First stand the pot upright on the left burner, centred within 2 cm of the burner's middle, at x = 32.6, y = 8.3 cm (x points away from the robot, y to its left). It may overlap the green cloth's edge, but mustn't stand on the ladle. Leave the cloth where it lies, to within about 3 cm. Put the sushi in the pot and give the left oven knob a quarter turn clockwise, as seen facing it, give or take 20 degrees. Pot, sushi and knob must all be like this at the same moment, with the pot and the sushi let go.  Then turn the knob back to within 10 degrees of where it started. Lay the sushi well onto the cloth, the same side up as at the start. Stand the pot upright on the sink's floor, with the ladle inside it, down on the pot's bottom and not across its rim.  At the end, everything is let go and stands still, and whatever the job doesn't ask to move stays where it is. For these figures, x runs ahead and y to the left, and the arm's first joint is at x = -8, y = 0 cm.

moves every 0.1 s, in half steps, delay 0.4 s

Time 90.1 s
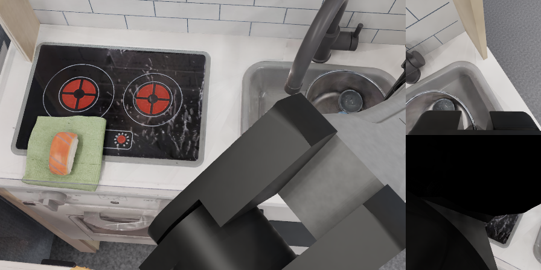C566 R560652318512582555587518455004

R494508528506478496496
R493508525505482498496
R495508524507486499496
R499508522507490499496
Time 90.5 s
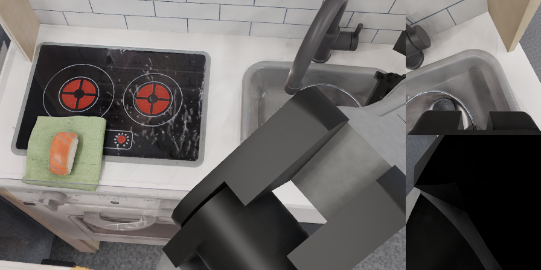C566 R557659319504583556592519465004

R501508522505492498496
R503508521505494498496
R504510524505496498496
R504504524508496497496
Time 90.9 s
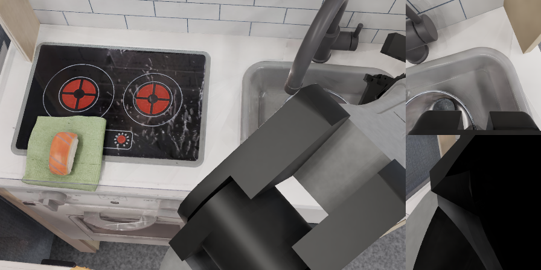C566 R555662319500583556594520471004

R505504522506496496496
R504504520505496498496
R503504517
R503504517
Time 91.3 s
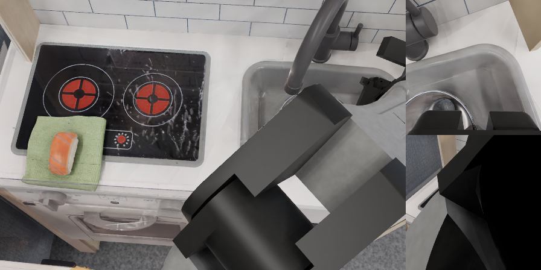C566 R555663320499583556594520473004

R503504517
R503504517
R503504512
R501504507
